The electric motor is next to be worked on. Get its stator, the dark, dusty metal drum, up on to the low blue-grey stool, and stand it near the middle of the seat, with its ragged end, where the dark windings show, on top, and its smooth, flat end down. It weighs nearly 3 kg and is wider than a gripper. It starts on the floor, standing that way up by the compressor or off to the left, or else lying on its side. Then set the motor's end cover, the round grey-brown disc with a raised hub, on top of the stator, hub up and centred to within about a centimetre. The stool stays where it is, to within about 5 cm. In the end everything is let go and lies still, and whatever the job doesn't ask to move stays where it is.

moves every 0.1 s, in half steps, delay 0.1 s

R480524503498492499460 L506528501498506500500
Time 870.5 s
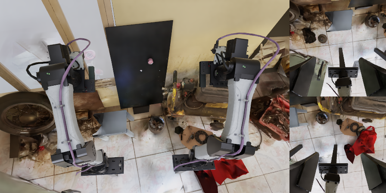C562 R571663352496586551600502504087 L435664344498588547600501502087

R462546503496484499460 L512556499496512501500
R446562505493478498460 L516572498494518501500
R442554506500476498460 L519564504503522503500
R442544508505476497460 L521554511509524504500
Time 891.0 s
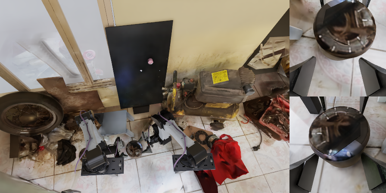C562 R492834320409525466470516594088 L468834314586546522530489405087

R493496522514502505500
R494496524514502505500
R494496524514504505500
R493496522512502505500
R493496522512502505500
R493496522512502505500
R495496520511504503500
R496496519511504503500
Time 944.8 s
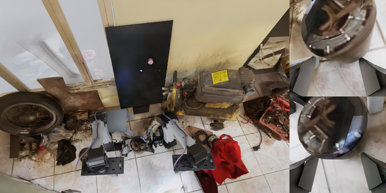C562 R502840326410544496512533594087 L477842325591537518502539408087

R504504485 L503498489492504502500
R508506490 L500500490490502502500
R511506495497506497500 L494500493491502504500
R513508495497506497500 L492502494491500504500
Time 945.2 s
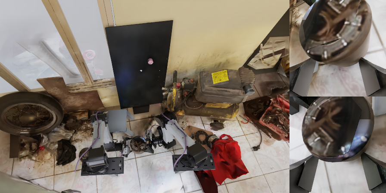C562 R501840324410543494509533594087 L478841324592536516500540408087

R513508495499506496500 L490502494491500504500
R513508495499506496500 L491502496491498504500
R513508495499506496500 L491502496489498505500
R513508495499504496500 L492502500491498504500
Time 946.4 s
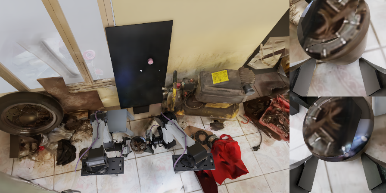C562 R501839324410543494510533594087 L477841324591538514500536407087

R509508494
R506508492
R504506493
R501504496
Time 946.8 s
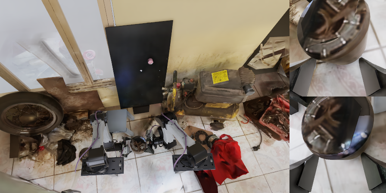C562 R502840324410544495511534593087 L477841324591538514500536407087

R500500500
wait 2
R495500503 L506500501
R489498505 L511500503500502500500
R484494510502500501500 L513496501501502498500
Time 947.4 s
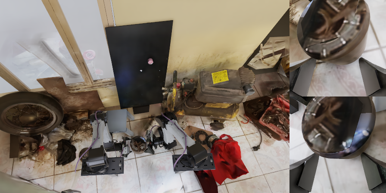C562 R502840323410544495512534593087 L478841323591538514500535406087

R480490513505498503500 L515494501503504495500
R477486516506496507500 L513490501502502493500
R472482519508494508500 L514488499504502491500
R468478522511494510500 L516486498503502489500
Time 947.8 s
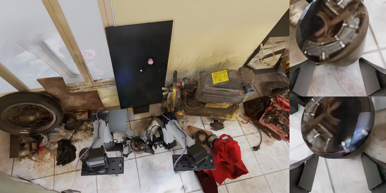C562 R502841323411545495513535593087 L479841323592538513499534406087

R466474523511492512500 L516484498505504486500
R467474526512492514500 L516484498503504489500
R469474526511494512500 L516486496503502489500
R471474524511494512500 L516486496503502489500
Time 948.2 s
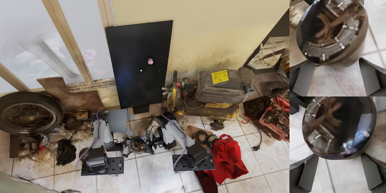C562 R501840324410544495512535593087 L479841323592537513500534406087

R472476521511494512500 L516486496503504489500
R472476521511492510500 L514486497503504489500
R474478519509492510500 L514488497503504489500
R477478516508494508500 L514488497503504489500
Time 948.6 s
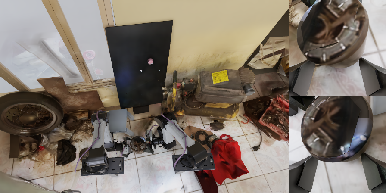C562 R501840324410543496512534593087 L479840323592537513500534406087

R479480515506494509500 L514488497503504489500
R479480515506494509500 L514488497504502491500
R480480513506494509500 L511490493502502491500
R480480513506494509500 L511492493501502494500
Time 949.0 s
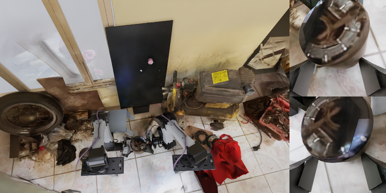C562 R501840324410543496512534593087 L479840323593535513500535406087

R481480515506494509500 L511492493501502494500
R480482513506494509500 L509492494501502494500
R480482513506494509500 L509492494501502494500
R480482513506494509500 L511492493501502494500
R482482512506494509500 L511492493501502494500
R480482513508494508500 L509492494501502494500
R480482513506494509500 L511492493501502494500
R480482513506494509500 L511492493501502494500
R480482513508494508500 L509492494501502494500
R484478504503490512500 L519484502505504486500
R488474493499484515500 L527474508509504479500
R497474486497484515500 L534470514513506476500
R503476479493482514500 L540466521514508474500
R495462479493478522491 L555450514516514463491
R485448481493474531491 L565434505516518455491
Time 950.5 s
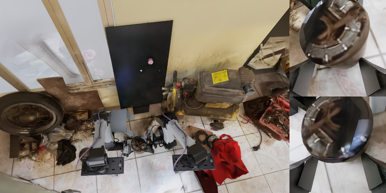C562 R503840325410543496512533594087 L482840324593534512499534406087

R477432483491470539488 L573430488505524453489
R468416485487466548489 L582424472496528451490
R470412485482468552489 L581426470491528455490
R500500500500500500490 L500500500500500500493
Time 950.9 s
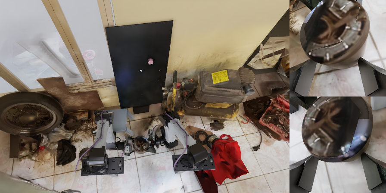C562 R505839325409542496511534593086 L484840324594533511499532405083

R500500500500500500490 L500500500500500500493
R484502500 L490498502501500498495
R484500500 L492498502
R484500500 L492498502
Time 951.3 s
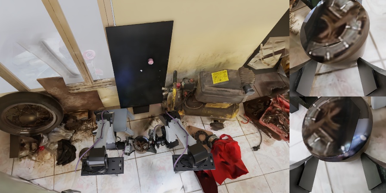C562 R505839325409542496511533594085 L483840324594533511499533405079

R488500501 L497498503
R488500501499500502492 L499498504
R488500501499500502493 L501498504
R490500500499500502493 L501498504
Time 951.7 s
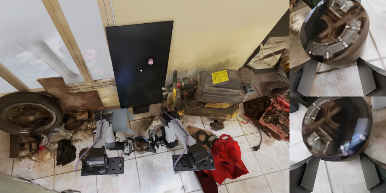C562 R505839325409542496511533594082 L483840324594533511499533406079

R500506502496500501514 L490502509497494503509
R511512503493500498505 L476508512494486510509
R521516503489500497500 L465512517493478514507
R533520502488502493500 L456518521491472521500
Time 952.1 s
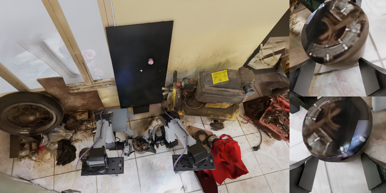C562 R505839325409541494509534594086 L483839324594532511500532405086

R534522498487502491500 L455522525493472522500
R532522494487504489500 L460524528497478523500
R528522489487506489500 L465524525499484523500
R521518487487504491500 L473522515499490521500
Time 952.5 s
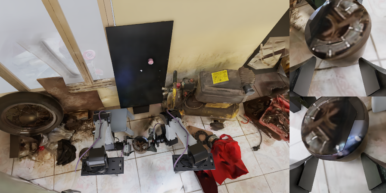C562 R505839326408539491506534594087 L482838324593533516506529404087

R515516486490504492500 L478520510500492518500
R513516485488502493500 L480520511500494518500
R508514484488502493500 L483518508502496518500
R506510484488500495500 L487516505502498518500
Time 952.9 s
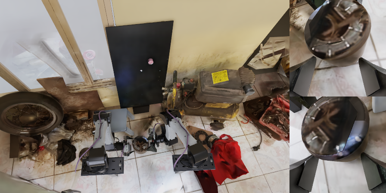C562 R505839326408539491505535594087 L482838323593533515506528404087

R504510483488500495500 L487516505502498516500
R507510486490502494500 L484516510502496516500
R509512487490502492500 L479518517504494517500
R509512487490502492500 L479518517504494517500
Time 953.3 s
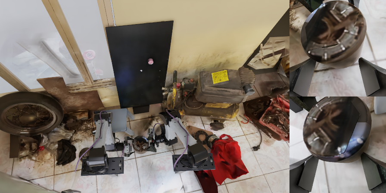C562 R504839326408538490504535594087 L483838322593533514504528404087

R509512487490502492500 L479518517504494517500
R509512487490502492500 L479518515504494517500
R509512487490502492500 L481516515504494516500
R507512488490502492500 L483514516503494514500
R509512487490502494500 L485512516503496512500
R507510488492502494500 L491508513502496508500
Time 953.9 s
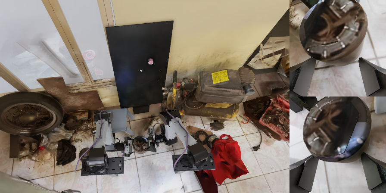C562 R504839326408539489504535593087 L481839323592537515503529404087

R508510490493502496500 L494504508
R508508490495502495500 L496500507
R506508490495502497500 L499498502
R506506490
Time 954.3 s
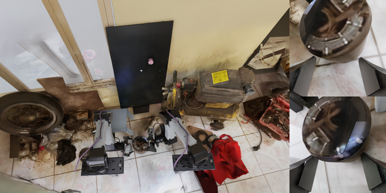C562 R504839325409539489504537593087 L480840324590540516504530405087

R506506492
R506506492
R506506492
R506504492
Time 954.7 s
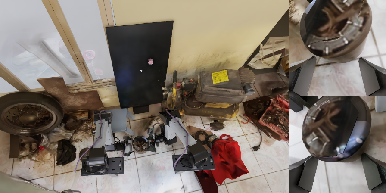C562 R504839325409540489505537593087 L480840324590540516504530405087

R506504492
R505504495
R503504497
R503504497
R503504495
R505504495
R505504495
R503504495
R502504493
R503502495
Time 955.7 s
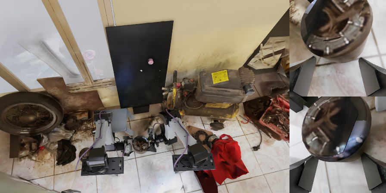C562 R505840325409540489505538592087 L480840324590540516504530405087

hold
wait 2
L506502499
L510504498498502500500
R500500498502500500500 L516504496
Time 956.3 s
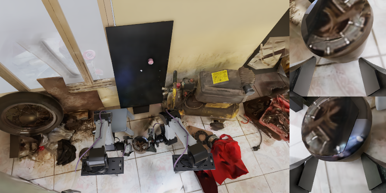C562 R505840325409540489505538592087 L480840325590539517505530405087

R500500498503502497500 L519506493
R490492502505498503500 L522496489499504496500
R483482508508494508500 L523490484502506489500
R482482509508494508500 L519490483502506489500
